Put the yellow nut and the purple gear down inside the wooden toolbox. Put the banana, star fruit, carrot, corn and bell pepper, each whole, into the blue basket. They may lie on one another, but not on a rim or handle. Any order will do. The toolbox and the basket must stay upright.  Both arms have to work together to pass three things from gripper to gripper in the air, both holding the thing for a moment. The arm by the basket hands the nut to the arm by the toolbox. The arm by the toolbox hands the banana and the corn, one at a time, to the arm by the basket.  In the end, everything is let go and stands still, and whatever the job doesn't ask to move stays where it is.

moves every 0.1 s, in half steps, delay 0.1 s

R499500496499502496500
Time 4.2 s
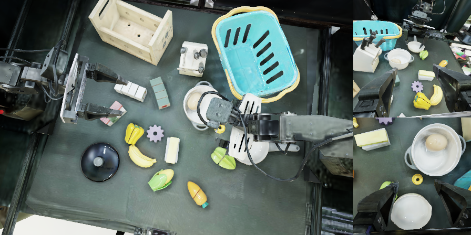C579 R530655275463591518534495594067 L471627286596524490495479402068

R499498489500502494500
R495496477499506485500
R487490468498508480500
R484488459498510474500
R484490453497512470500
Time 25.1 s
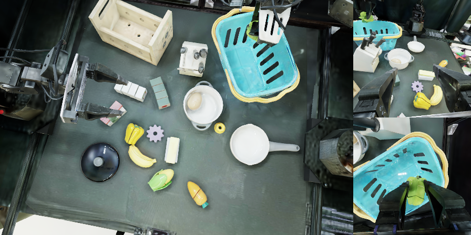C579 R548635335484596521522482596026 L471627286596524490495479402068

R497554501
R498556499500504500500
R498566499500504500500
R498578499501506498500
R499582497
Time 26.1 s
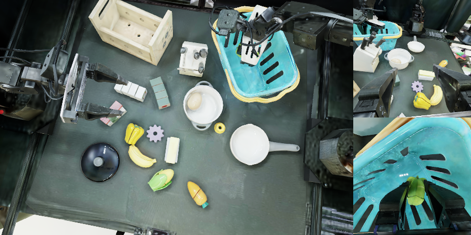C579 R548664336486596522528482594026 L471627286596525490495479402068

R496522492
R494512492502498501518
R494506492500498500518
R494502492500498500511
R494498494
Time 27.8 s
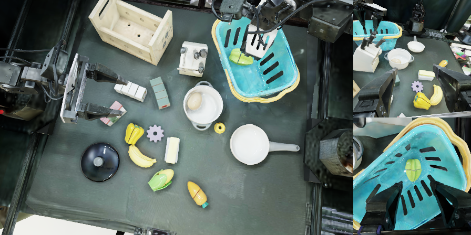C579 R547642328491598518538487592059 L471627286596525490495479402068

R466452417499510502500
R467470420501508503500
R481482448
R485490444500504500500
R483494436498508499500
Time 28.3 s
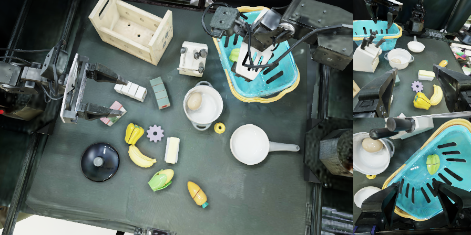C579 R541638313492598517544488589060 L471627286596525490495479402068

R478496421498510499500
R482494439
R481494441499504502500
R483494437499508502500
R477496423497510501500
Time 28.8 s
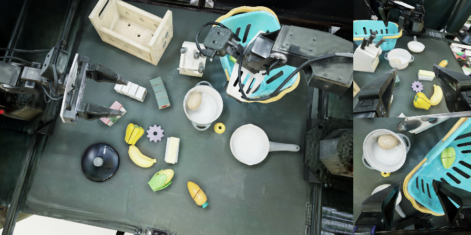C579 R537639299494599515552490585060 L471627286596525490495479402068

R483494442
R485496442500504500500
R483496436498508499500
R478498421498508499500
R481498441
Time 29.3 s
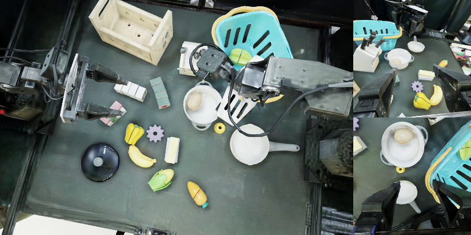C579 R533639285496599513557492581060 L471627286596525490495479402068

R483500444498504499500
R480502439498510499500
R473504424498510499500
R475498441
R475498441498504499500
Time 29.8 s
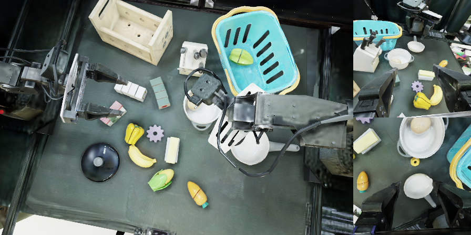C579 R530641271497599511562493578060 L471627286596525490495479402068

R472498438497508501500
R469500422497508501500
R477498442
R475498441497504501500
R473498436497508501500
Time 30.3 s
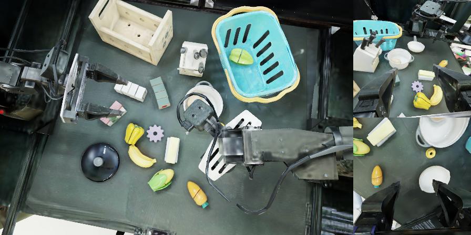C579 R526642259499600508567494574060 L471627286596525490495479402068

R469500420496510501500
R478496440
R477500442497504501500
R474502437498508499500
R469504420497510501500
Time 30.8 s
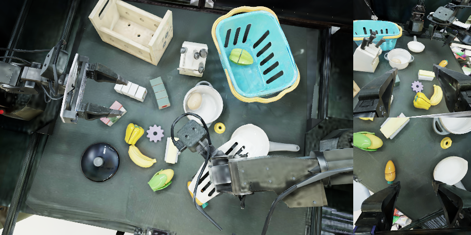C579 R522644245500600506573496568060 L471627286596525490495479402068

R478502438
R480514445497504501500
R476528446497508501500
R473536441497510501500
R481524449
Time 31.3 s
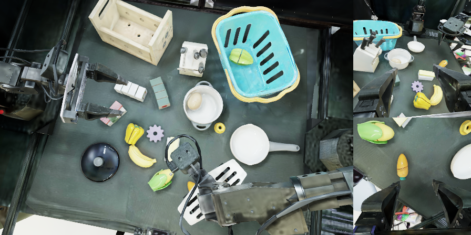C579 R519650233503600503578496563060 L471627286596525490495479402068

R484526465497504503500
R484528478499504504500
R487532483499504504500
R493526483499504502500
R499524485
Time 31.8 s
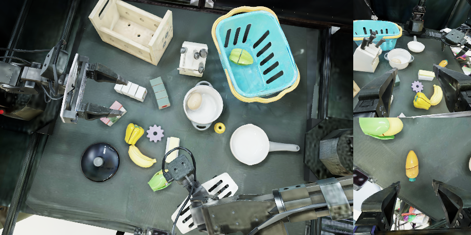C579 R516657228501600501580498560060 L471627286596525490495479402068

R502520488
R503516492
R504516495500500500500
R504516495
R504516495
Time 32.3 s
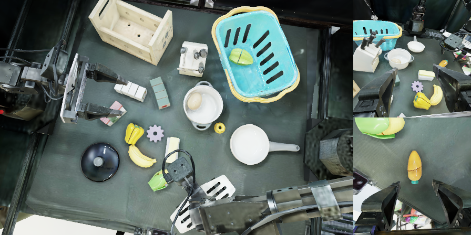C579 R516661227501600500581499559060 L471627286596525490495479402068

R504516495
R501508496
R504504495
R502500494
R504500495
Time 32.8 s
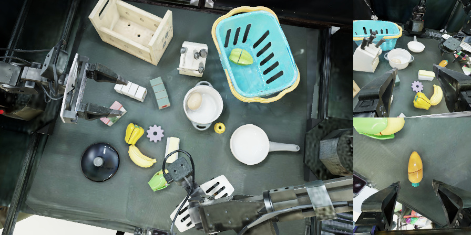C579 R516663227501600500581499559060 L471627286596525490495479402068

R504500495
R504498495
R504500495
R504498495
R504498495
R504498495
R503498497
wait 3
R503506499
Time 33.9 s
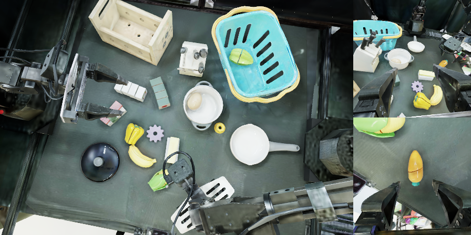C579 R516663226501600501581498559060 L471627286596525490495479402068

R501514498
R501530496
R502546494498502499500
R502550494
R503550497
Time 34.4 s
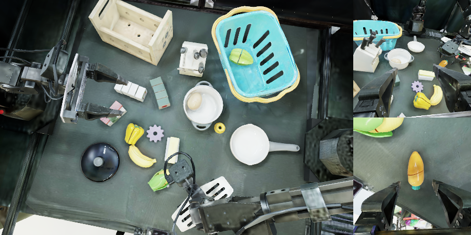C579 R516669226501600500581499559060 L471627286596525490495479402068

R501540498
R501532498
R501520498
R501516498
R501510498500500500495
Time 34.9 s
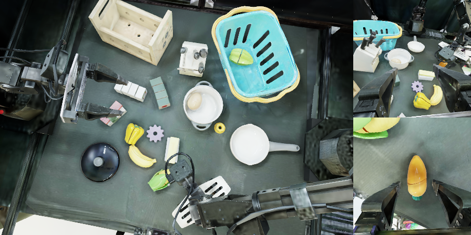C579 R516675226501600500581499559060 L471627286596525490495479402068

R501506498500500500495
R501504498500500500494
R501504498500500500494
R503504499500500500494
R503504499500500500494
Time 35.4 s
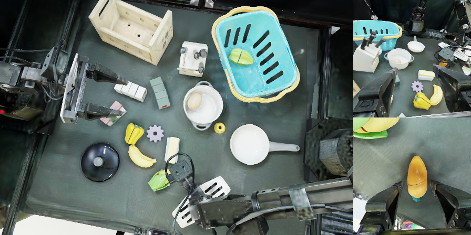C579 R516675225501600500581499559050 L471627286596525490495479402068

R500504500500500500494
R500502500500500500494
R500502500500500500494
R500502500500500500494
R500502500500500500494
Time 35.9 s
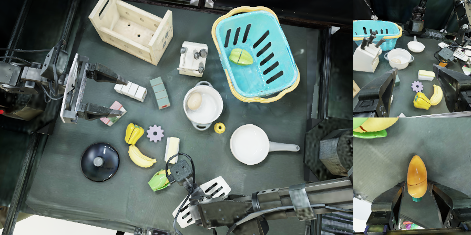C579 R517675225501600500581499559039 L471627286596525490495479402068

R500502500500500500494
R500502500500500500494
R500502500500500500494
R500502500500500500494
R500502500500500500495
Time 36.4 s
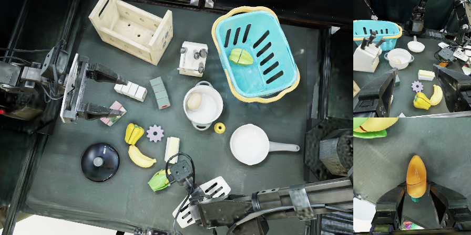C579 R517675225501600500581499559032 L471627286596525490495479402068

R500502500500498500495
R501488503500500500507 L503506499501500504500
R502474507 L504512495501502511500
R509452524 L509522490500504519500
R512432540499504502500 L515524488500504525500
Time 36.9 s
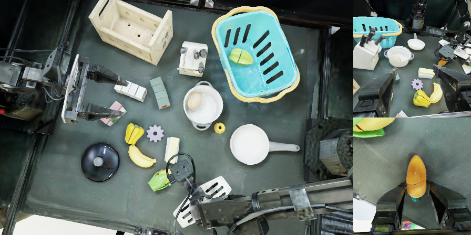C579 R518674226503600501581497559032 L471630286595530489495479402068

R509432543499506504500 L514522490501504523500
R513440557499508504500 L515520488501504523500
R520444566499508504500 L516520489502504526500
R522444573499508504500 L516522489503504528500
R515458556499508504500 L511514491502502520500
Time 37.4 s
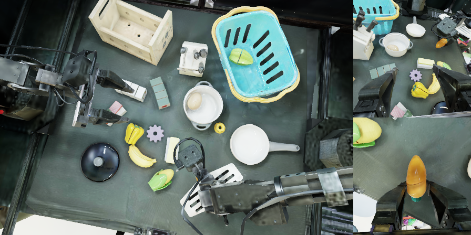C579 R522663237502600501583498556032 L474636283586550486497479402068

R518462554499506502500 L513514492500502519500
R522460560499506502500 L514516490501502521500
R527454572499508502500 L516520489502504526500
R517464556499508504500 L512512489502502520500
R519466557499508504500 L512510489502502520500
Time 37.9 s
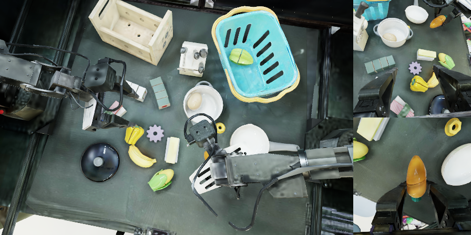C579 R527656249502600500586498551032 L476642281575564486499479402068

R524464561499506502500 L515514488503504522500
R529458573499508502500 L515518486503506524500
R521468557499508502500 L513508487501504517500
R521468557499508502500 L511510487503504518500
R524466561499506502500 L513512487503504522500
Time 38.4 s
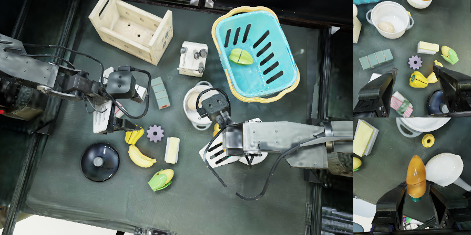C579 R532650260502600500587498548032 L477647280563577486501481402068

R531460573499508502500 L513516485504504527500
R524470556499508502500 L511508487503502518500
R522468556499508502500 L511508487504504518500
R525466559499508502500 L512512483506504521500
R531460573499510502500 L512516483505504525500
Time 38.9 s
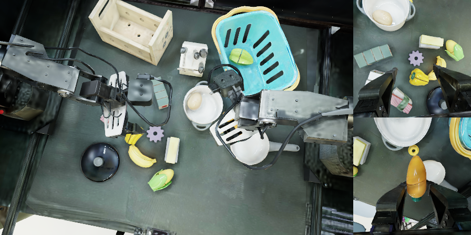C579 R538644272502600500589498545032 L479652279547588488503485401068

R521468557499508502500 L509506484503504516500
R515466556501506504500 L509506486503504518500
R518460561501506504500 L511510485506504521500
R522452575501508504500 L512516483506504525500
R514460559501508504500 L511506485505504516500
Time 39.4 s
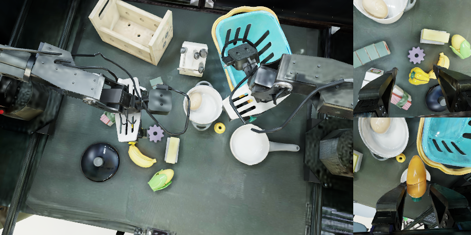C579 R544638285504600499591497541032 L480657277529595491503489401068

R514462559503508505500 L511504487505502516500
R517456564502508507500 L511508485506502521500
R521452576502510507500 L509514484506504525500
R516462560503508505500 L509504486505502516500
R516466560503506505500 L508504488506502515500
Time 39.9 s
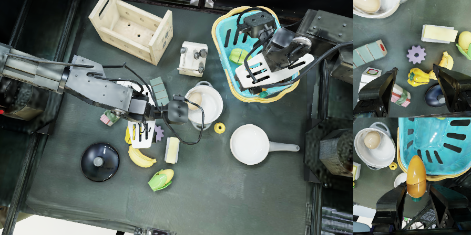C579 R550632297503600499594497535032 L482662275512599495503494400068

R520468568501506504500 L508504488506502515500
R525466578501508504500 L509506486507504517500
R519478563501508503500 L508500488504502512500
R512502548501506503500 L508498490
R508518540501506503500 L508498490
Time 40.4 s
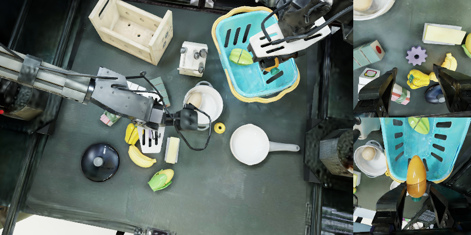C579 R554628308502600500595498532032 L483666274500600499503499400068

R508524539 L506498489
R510524533 L506496489499502497500
R510524528498504499500 L508494490
R508520520 L506492489
R506518515 L506488489
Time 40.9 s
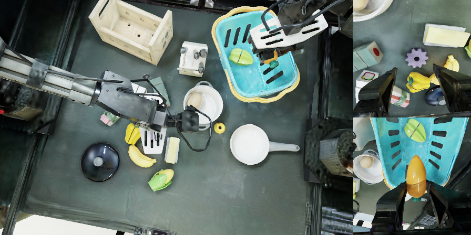C579 R556631313501600500595499530032 L483668274499600499503499400068

R503520509 L507484492
R504522508498504499500 L505486491
R503524509 L505486491
R504522508 L504486493
R502516507 L504486493
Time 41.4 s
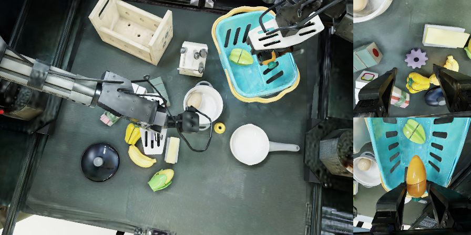C579 R556635314501600500595499530032 L483668274499600499503499400068

R504510508 L504486493
R504508508 L504486495
R502506507 L504486495
R504506508 L504486495
R504506508 L504486495
R503506505 L504486495
R502504507 L504486495
R504506508 L504486495
R504506508 L502488494
R503506505 L503488497
R502504507 L503492497
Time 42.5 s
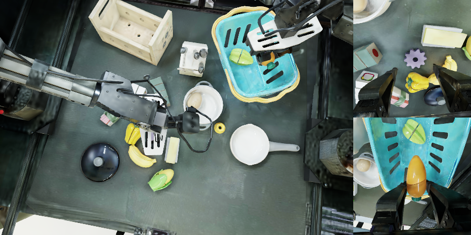C579 R556636314501600500595499530032 L483667273500600499502499400068

R502504507 L503494499
R502504507 L501494498
R504506508 L501496498
R503506505 L501496498
R502504507 L501496498
R502504507 L502494501
R502504507 L502496501
R502504507
R502504507
R502504507
R502506507
R502504507
R502504507
R503504505
R503504505
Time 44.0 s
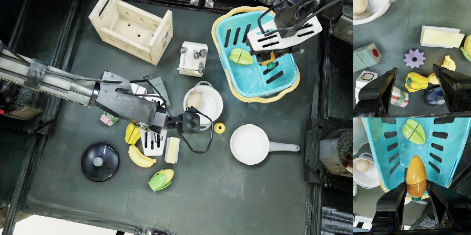C579 R556636314502600500596499529032 L484667273501600498502498400068

R501502504
hold
hold
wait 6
R498512499 L498508499
R498524499 L497518497
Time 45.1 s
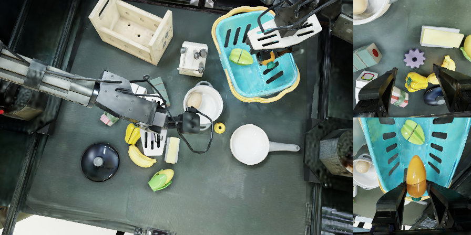C579 R556637315501600500596499528032 L484667273501600498502498400068

R501552498 L495532496501500503500
R502572494 L490548499
R502566494500498500500 L485552499502500507500
R501568496 L487550502502502507500
R500576494 L487550502503500505500
